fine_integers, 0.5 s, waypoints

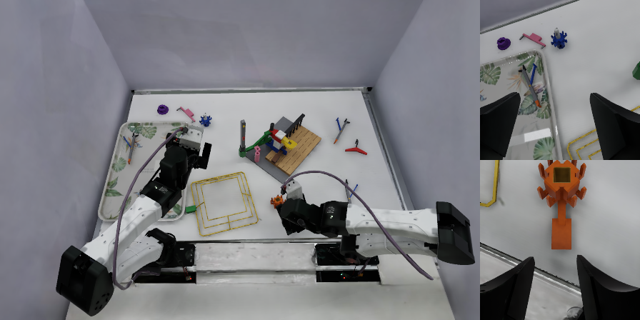R 107 -120 65, 49 29 -82, 47 -88 -3, 49. L 313 210 213, 96 -13 -25, -18 -96 -21, 82. Camera -173 54 959, 50 0 -87, -1 -100 0
10667,-11968,6509,-27595,-6765,-8509,4917,31322,21026,21296,-24039,4223,-18987,8176

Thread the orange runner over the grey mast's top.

10798,-12679,6651,-28025,-6607,-8729,4862,29102,22678,20661,-26325,3643,-18386,8300
